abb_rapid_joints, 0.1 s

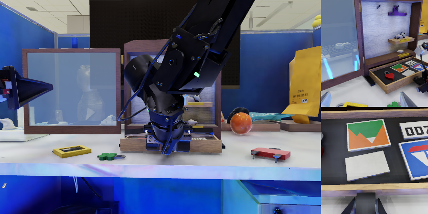R joints 46 119 65 9 40 33, 418 -38 18, 82 -8 -57, -9 -100 0, 18. L joints 1 93 10 90 37 -1, 333 207 147, 81 -58 7, -58 -82 0, 68. Camera -39 -17 124, 100 0 -3, 0 -100 0
T_ROB_R: MoveAbsJ [46.2,118.9,64.9,9.2,40.0,33.5], vmax, fine, tool0;
T_ROB_R: g_MoveTo 17.8;
T_ROB_L: MoveAbsJ [0.7,93.3,9.7,89.7,36.9,-1.4], vmax, fine, tool0;
T_ROB_L: g_MoveTo 67.9;

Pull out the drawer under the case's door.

T_ROB_R: MoveAbsJ [46.1,118.7,65.0,8.7,39.5,33.4], vmax, fine, tool0;
T_ROB_R: g_MoveTo 40.1;
T_ROB_L: g_MoveTo 69.3;
